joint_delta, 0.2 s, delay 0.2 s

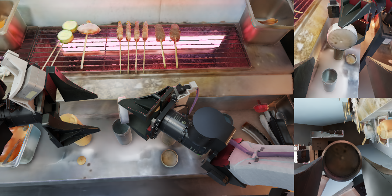R joints 49 91 22 66 -4 99, 231 50 319, 60 80 -6, -17 5 -98, 62. L joints 0 61 27 11 79 15, 223 125 337, 18 -98 -8, -97 -19 13, 87. Camera 59 9 708, 46 -2 -89, -2 -100 1

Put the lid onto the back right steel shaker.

R499491495494497505487 L498505484503498497500
